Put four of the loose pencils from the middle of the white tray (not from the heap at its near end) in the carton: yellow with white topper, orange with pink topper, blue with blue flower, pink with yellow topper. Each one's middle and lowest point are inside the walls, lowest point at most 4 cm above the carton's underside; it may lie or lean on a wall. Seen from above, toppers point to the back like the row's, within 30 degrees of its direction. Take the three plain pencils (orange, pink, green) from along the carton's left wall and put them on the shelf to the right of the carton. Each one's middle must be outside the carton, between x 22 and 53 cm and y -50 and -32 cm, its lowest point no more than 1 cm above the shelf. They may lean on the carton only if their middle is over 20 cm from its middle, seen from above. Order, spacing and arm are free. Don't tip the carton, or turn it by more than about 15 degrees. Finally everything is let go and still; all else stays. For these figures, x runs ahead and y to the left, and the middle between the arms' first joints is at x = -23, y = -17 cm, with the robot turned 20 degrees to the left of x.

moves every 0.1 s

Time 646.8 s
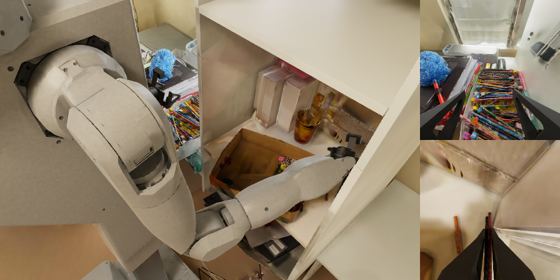C547 R623702405551574544581475447012e497678338 L462685490562538569573504432089e358672370

R503517505
R505512503e498499514
R504508502e497499514
R501507505
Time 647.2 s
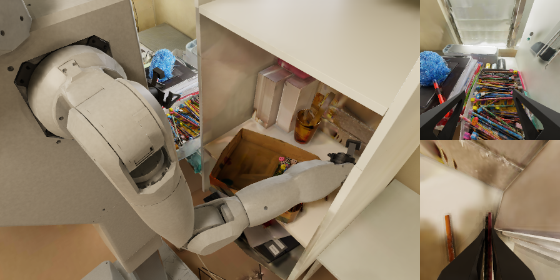C547 R624708404552574544581475446012e496678341 L462685490562538569573504432089e358672370

R499503507501499500514
R500501504500500500511
R501497502500500500509
R500497503
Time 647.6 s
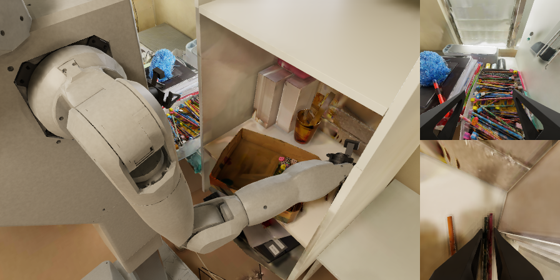C547 R624709405551574544581476446022e495678342 L462685490562538569573504432089e358672370

R501497503
R501497502
R499487501
R497477500
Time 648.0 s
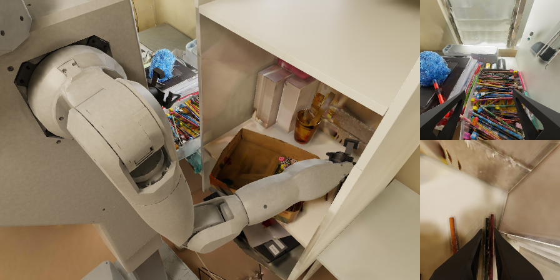C547 R623707406550574544581477447022e495678342 L462685490562538569573504432089e358672370

R493464498500499498500
R491455496499498497500
R483452490498497494500e489504490
R477455485497496492500e481506488
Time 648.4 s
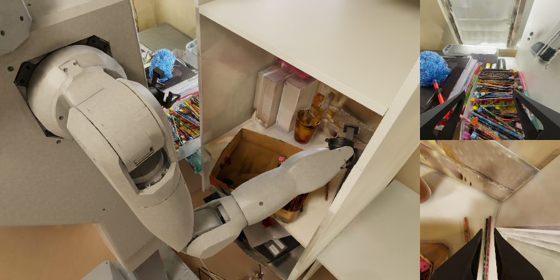C547 R619689404553572545581471450022e494679338 L462685490562538569573504432089e358672370

R467460485497494490500
R458468489496492489500
R472484491497495493500e477505484
R490497492e488502497
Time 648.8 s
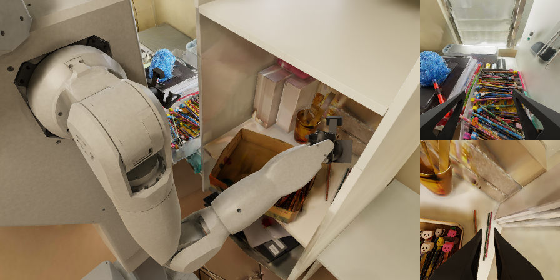C547 R606678401557567547581461457022e485681331 L462685490562538569573504432089e358672370

R503501497
hold
R499500502
hold
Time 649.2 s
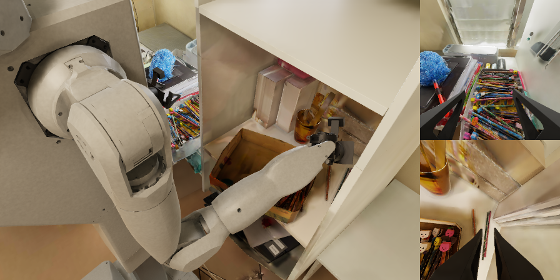C547 R607678401557567547581461457022e484681331 L462685490562538569573504432089e358672371

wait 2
R489503493497497495505 L504502502496506504487
R478506485494494491505 L507505505492512508487
R468513478493493489500 L509502509492514510480
R467515475493493489500e458501461 L509498514494513510488
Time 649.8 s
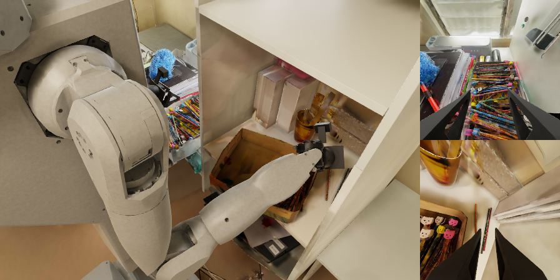C547 R599680396562562548578448466026e476682323 L464689491566552554562503421067e354673382

R478510483495496493500 L508498507496509505493
R477509484496495493500 L507499507496509505487
R475505484497493489500 L507505504494511508487
R477506484497495492500 L506505505495509508493
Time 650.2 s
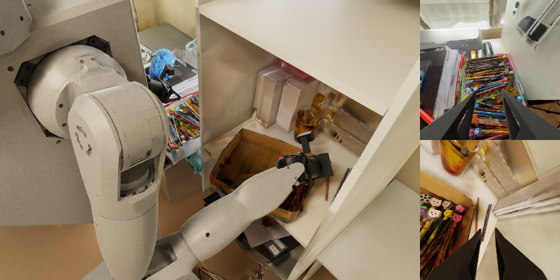C547 R591681390567555550572435475026e464681312 L467691491568562539549501413049e351674398

R474514481497495495500 L507497511498509507487
R474508482498494491500e470489462 L507501507496511508487e490492554
R476507484498494492500e474489464 L507501505497510507493e489491549
R472511480498493493500 L504501511498510508488e489487554
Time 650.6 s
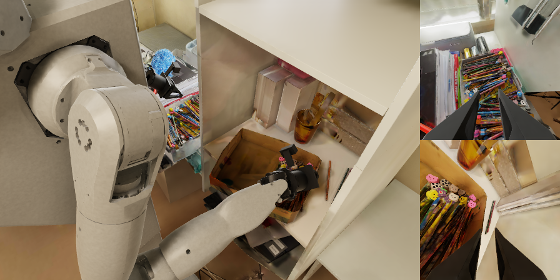C547 R582685384568550554567428481026e452678300 L470691493566570527538501407033e347671415

R472506479499492491500 L505502509497511509487
R475505480499494493500 L506501507497510508492
R473509477500493495500 L504502510499511510493e476452590
R472505478502491494500e476478462 L504504511498514512493e482444598
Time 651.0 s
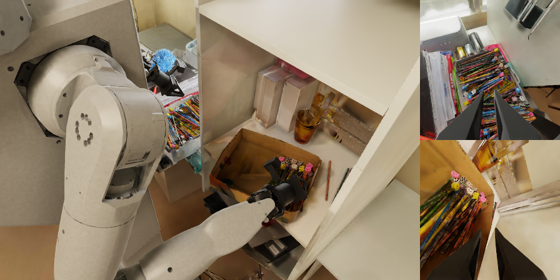C547 R572686377567541562560421487026e442671288 L473692493564575517527499404017e342664434

R474505478502492495500e479478464 L503505514498514513495e489443595
R472507475503490499500 L503505518498517515500e498438598
R472502475506488500500 L504505521498520516500e507434598
R482500481504492500500 L501503522499516514500e508442581
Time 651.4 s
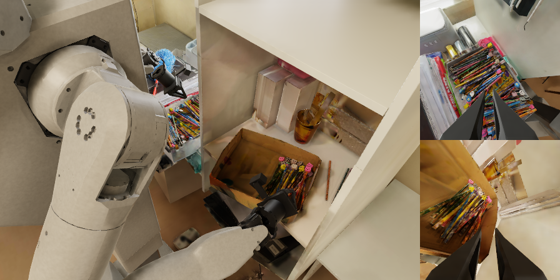C547 R562687368559534573559420490026e435663276 L476695492558581506513498401015e342653455

R486501483504494504500e490490489 L502503524500518514500e516442577
R488496488509492507500e494494495 L503505525499521515500e523443574
R490493486511493509500 L504508527499525513500e528446569
R490497485510495510500 L506511529499529512500e532449564
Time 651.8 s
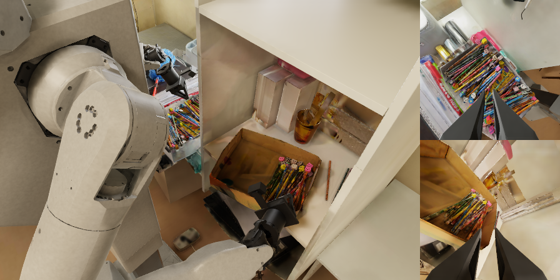C547 R558683363549528583567428485026e433660272 L478697494551586495498496400015e345643469

R490499486509496512500 L505514532499532508500e533453558
R491498487509498513500e491499505 L504515534499535506500e534458552
R494495487508502513500e486501512 L501516535499538503500e533463545
R495494490508505513500 L500516535500540501500e532470538
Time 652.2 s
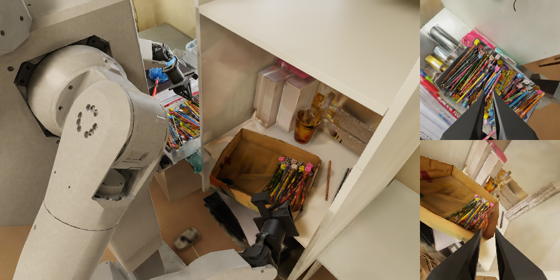C547 R555681358543526587579443477026e430659272 L481701496547586483476494403015e351637478

R492497494506506515500 L498516533500540498500e531476531
R494496491503506514500 L496515531500540496500e529483525
R495494491502507514500e485499512 L495513528500537494500e528490518
R495496493502508514500e485500514 L497510524500532493500e526497512
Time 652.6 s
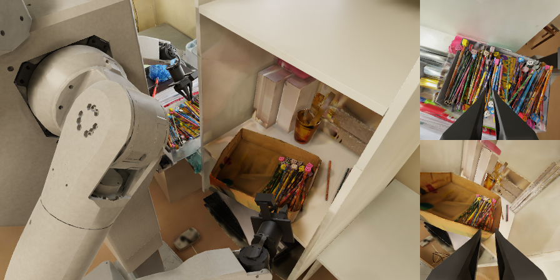C547 R553681354545531584587461468026e426658274 L480707503541583463439495421015e359633484

R495497496501509515500 L501509517499526493500
R496496497500508515500 L505509508498520493500
R497496497499507512500 L506514503498514495500
R498497497499505510500 L504518501498509497500
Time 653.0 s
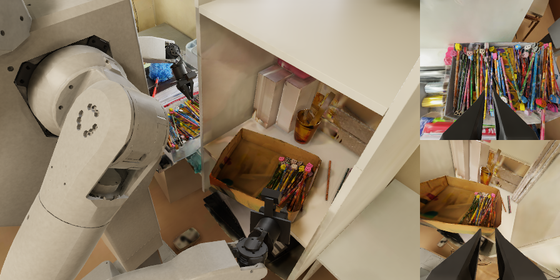C547 R552680353547540579588478458026e423658277 L481711507537579451421500439015e367635486

R498498498499504508500 L503518499498506499500
R498498499499503506500 L501512501499503500500
R499498499499503505500 L501509501
R499498499500503505500 L501507501
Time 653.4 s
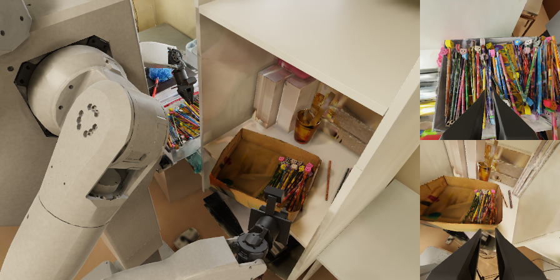C547 R551680353547545576588485454026e422658278 L480717506535578448418499443015e370638485

R499498499500502505500 L501508501
R499498499499502504500 L501508500
R500498500499502504500 L501508500
R500498500499502504500 L501508499
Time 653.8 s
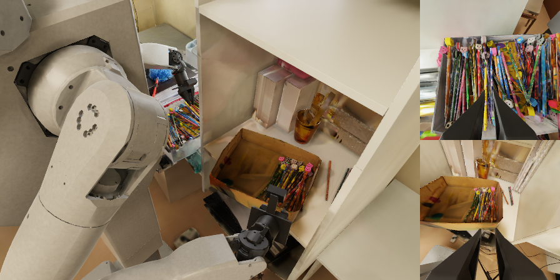C547 R550680352546549574587490452026e422658278 L481719507536578449418500443015e372639485

R500498500499501503500 L501506500
R500498500 L501504499
L500502499
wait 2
L502502501
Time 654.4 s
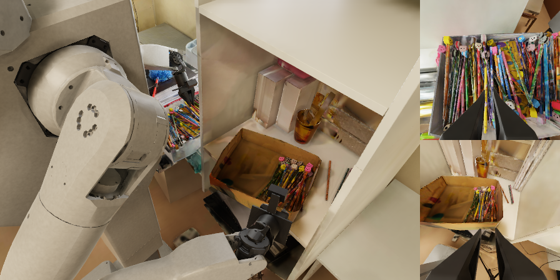C547 R550680352546551573587491451026e422658278 L481720507536578449418500443015e372639485

L504503503501501499500
L505505503
L505506502
L505503502
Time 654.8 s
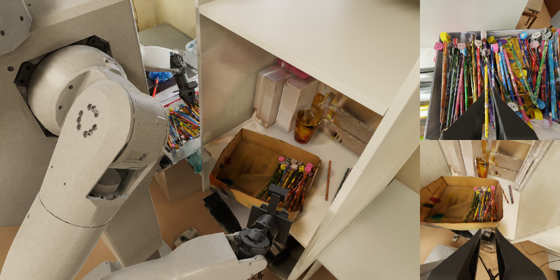C547 R550679352546551573587492451026e422658278 L482723507535578449418500443015e374640484

L504503501
L502504501
L501504501
L501505500
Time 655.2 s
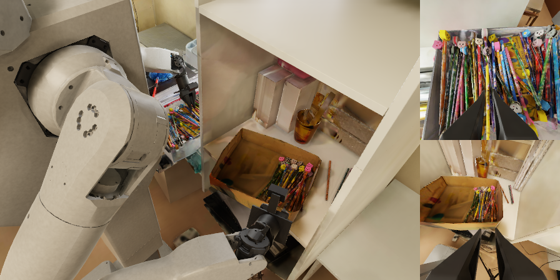C547 R550679352546551573587492451026e422658278 L482724507536578449418500443015e375641484

L502505500
L501504500
L501505500
L501506501
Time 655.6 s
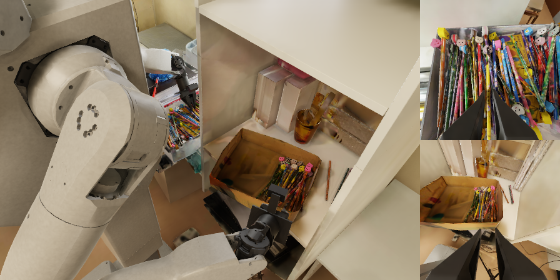C547 R550679352546551573587492451026e422658278 L482726508536578449418501443015e376642483

L501505500
L502505499
L501506500
L501505500
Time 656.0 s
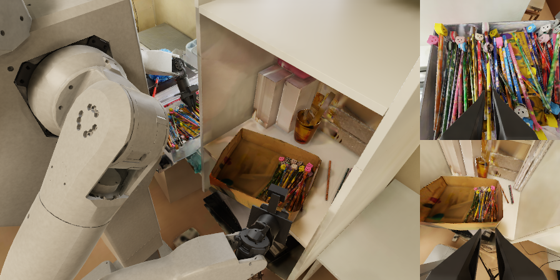C547 R550679352546551573587492451026e422658278 L483728508536578449418501443015e377643483

L501505500
L500507500
L500507500
L500500500500500500500
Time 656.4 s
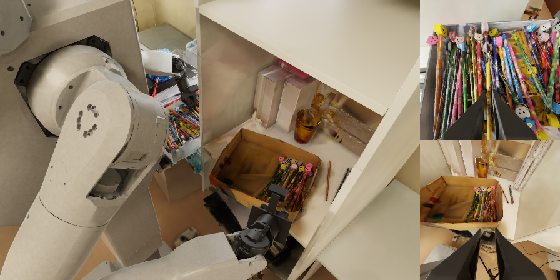C547 R550679352546551573587492451026e422658278 L483728508536578448417501444014e378643483

hold
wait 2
L500500500
L500499500
L500499501500500500486
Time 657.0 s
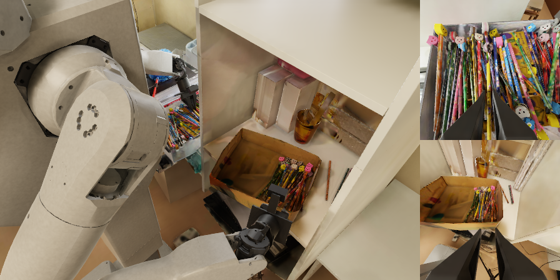C547 R550679352546551573587492451026e422658278 L483728508536578449417501444010e378643483

L500500501500500500486
L499500500500500500494
L499500500500500500494
L499500499500500500494
L500497499
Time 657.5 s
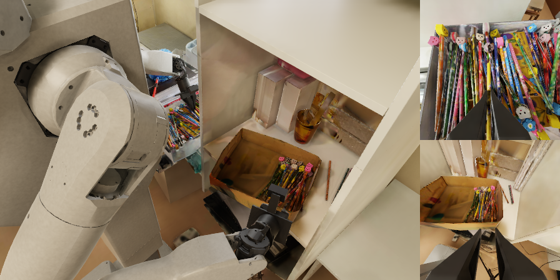C547 R550679352546551573587492451026e422658278 L483728508537578449417502444006e378643483

L499494499
L500492502
L502490504
L505489505
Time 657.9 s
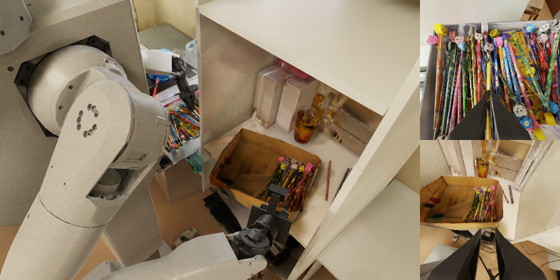C547 R550679352546551573587492451026e422658278 L482727508535578449417500444006e377642483

L507488505
L507477505
L506468503
L500461501
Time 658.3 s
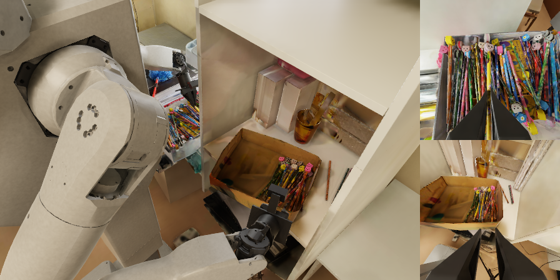C547 R550679352546551573587492451026e422658278 L484719508535578448417500444006e376640485

L496459502
L495474502
L498489503
L501497501
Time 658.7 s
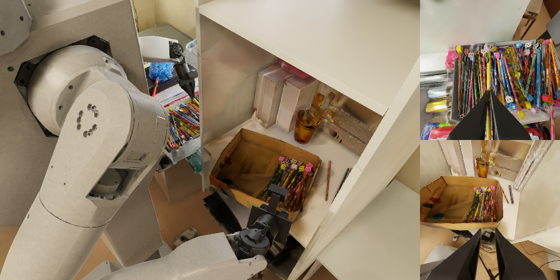C547 R550679352546551573587492451026e422658278 L483710509536578449417502444006e371636487

L502498499
L502498499
hold
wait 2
L492496489498496502494
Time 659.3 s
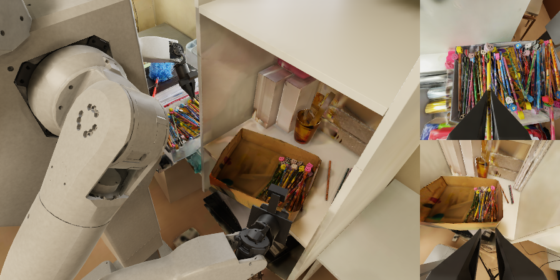C547 R550679352546551573587492451026e422658278 L483710508536578449418501443006e370636486

L483492477497491503494
L479492473497491503494
L474496475497491504494
L477494474497489504494
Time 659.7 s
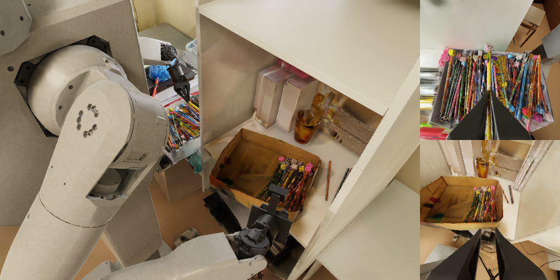C547 R550679352546551573587492451026e422658278 L477707498540577450427494432006e359633485

L476492471497489504494
L483495479498494503494
L484496480497493503494
L485493476497490503494
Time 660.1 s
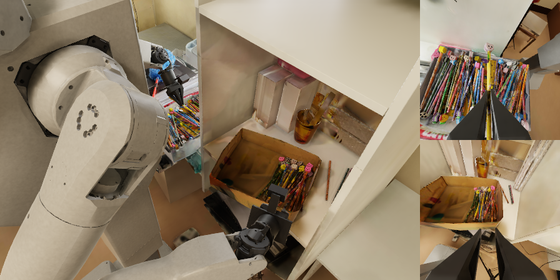C547 R550679352546551573587492451026e422658278 L472704489543577453437489424006e349629483

L481489468496490504494
L482496478497494504494
L485496478497494503494
L486494474497491503494
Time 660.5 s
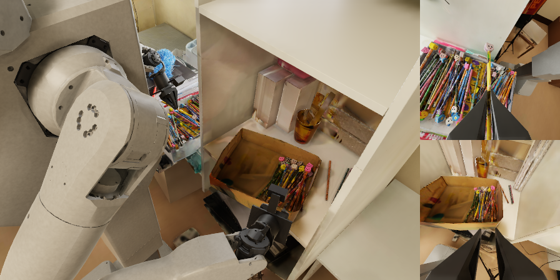C547 R550679352546551573587492451026e422658278 L467701479546576454447482417006e341625481

L484489465496490504494e475489490
L486495476497494503494e483494492
L487497475496493504494
L488496470496491505494
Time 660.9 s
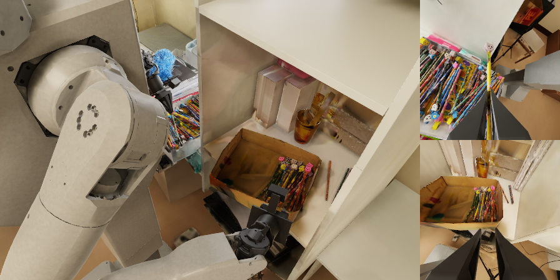C547 R550679352546551573587492451026e422658278 L463697469548576456458476413006e334622478

L486491463495491505494
L490494474496495503494
L492495476496495503494
L495494473496492504494
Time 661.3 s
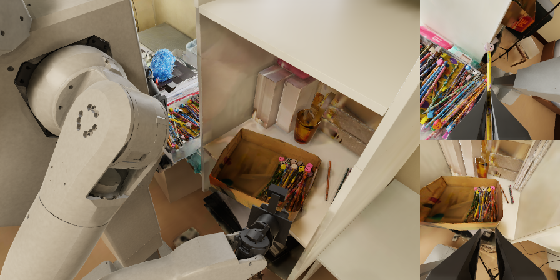C547 R550679352546551573587492451026e422658278 L460694458549576457469469410006e330619476

L495490465495491505494
L494494471496496503494
L497496473496497503494
L501494471495495505494
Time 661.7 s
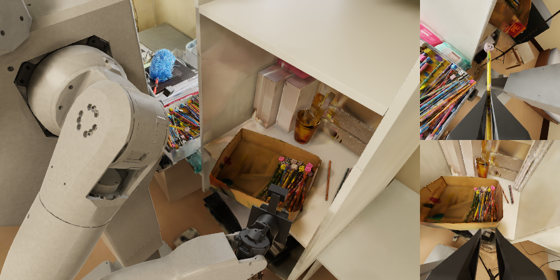C547 R550679352546551573587492451026e422658278 L458692447548576456479462410006e328620474

L503490465493494505494
L504491471495497502494
L505495473495497503494
L510494471495497505494e512516499
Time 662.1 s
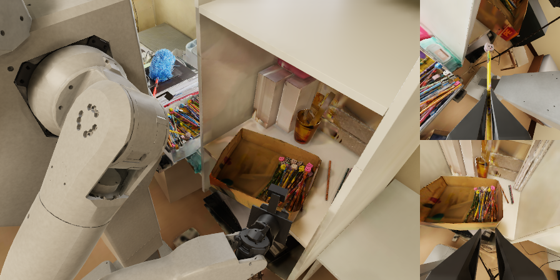C547 R550679352546551573587492451026e422658278 L460689436546575453487454412006e329625472

L513492464493497505494e517520500
L512491475495499502494
L516487479496498501494
L516491476496496504494
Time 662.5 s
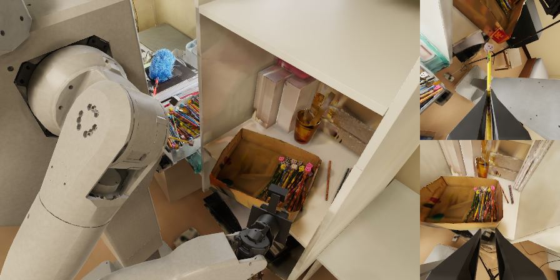C547 R550679352546551573587492451026e422658278 L464686425543575450493447416006e335631471

L517491466494496505494e524524499
L513493474495499502494e520508508
L514490477496498503495e522508509
L523487484498495503494
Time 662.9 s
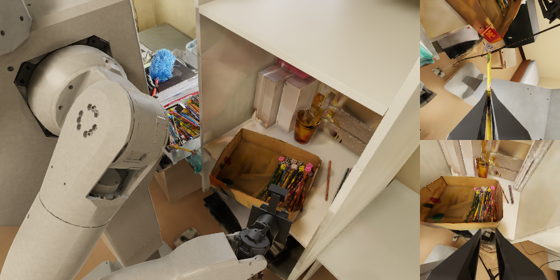C547 R550679352546551573587492451026e422658278 L468684415540574446501441419006e342638471

L525486471495496503494
L516492474495498502494
L518493478497497503494e529508509
L522493481499494506494e538507514
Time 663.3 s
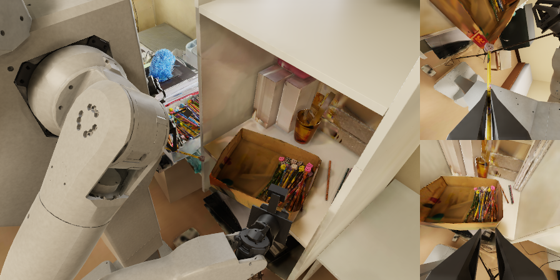C547 R550679352546551573587492451026e422658278 L474682405538573443508436423006e351646470

L532488479499492507494e551512514
L529486483499494504494e543508513
L533488488500493502494e542507510
L536494497502490503494
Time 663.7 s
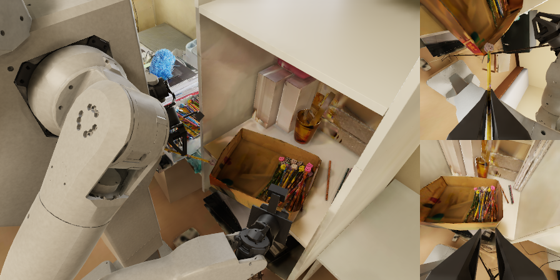C547 R550679352546551573587492451026e422658278 L484679399538576446520437425006e366649474

L537496498502489504494
L538496494500488500494e538508501
L539500497501486498494e533504502
L534501503502488497494
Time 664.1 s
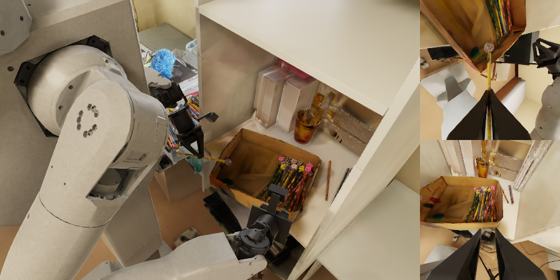C547 R550679352546551573587492451026e422658278 L497679397545576454534438430006e380653474

L537501508503487495494
L536505504503486495495e522508493
L527506500502489497495e520504498
L527506501502489496494
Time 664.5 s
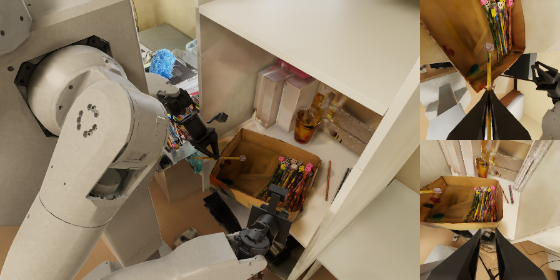C547 R550679352546551573587492451026e422658278 L509681398556575465543438435006e387656471

L537503509503486493494
L528503506502489494494
L526506500502489495494e518504495
L530509503503486494495e521505493
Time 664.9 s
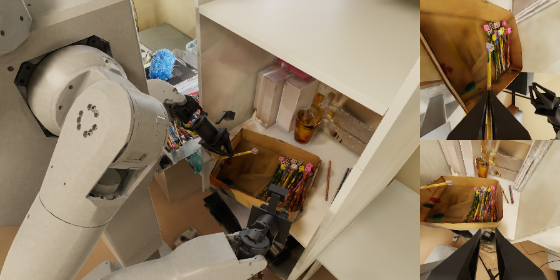C547 R550679352546551573587492451026e422658278 L521684401566572479549437440006e393659468

L525504504503490495494
L530502507503489494494
L532507506504487493494
L525506503503490495495e519506490
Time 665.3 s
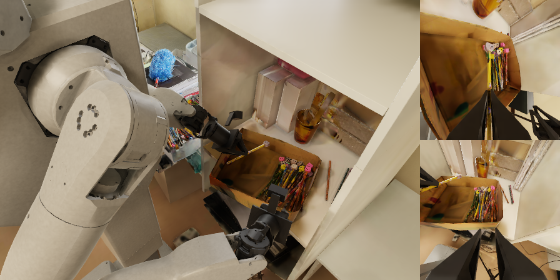C547 R550679352546551573587492451026e422658278 L533686404575566495553435446006e401662463

L523512498502490496494e521507487
L528514502504487495495
L528509505504489495494
L522516496502493497495
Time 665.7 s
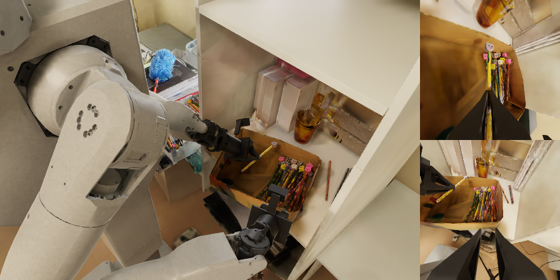C547 R550679352546551573587492451026e422658278 L543690405578562508557434451006e409665457

L517524496502493497495
L511530496501495499494
L503530493
L501521497
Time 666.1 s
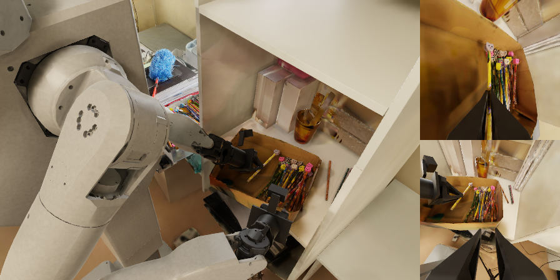C547 R550679352546551573587492451026e422658278 L546701403578561513558434453006e411668451

L500516499
L500512501
L500511501
L500506500500500499514
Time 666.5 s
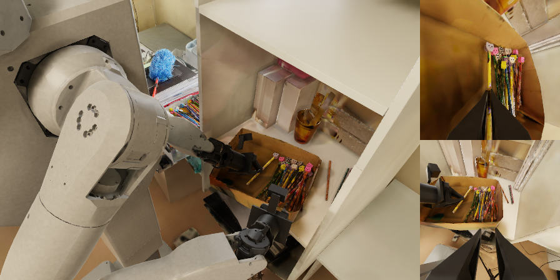C547 R550679352546551573587492451026e422658278 L547705403579560512558434453007e410669450

L500502500500500499513
L500500500500500500511
hold
hold
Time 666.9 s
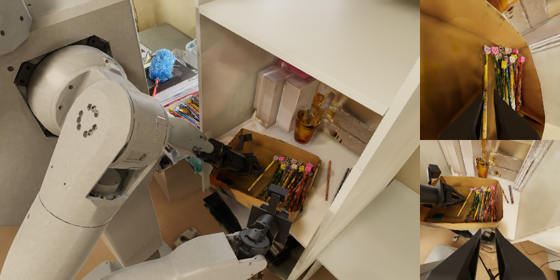C547 R550679352546551573587492451026e422658278 L547705403579560512558433453018e410669450

hold
hold
L499493501
L499486502
L499478503
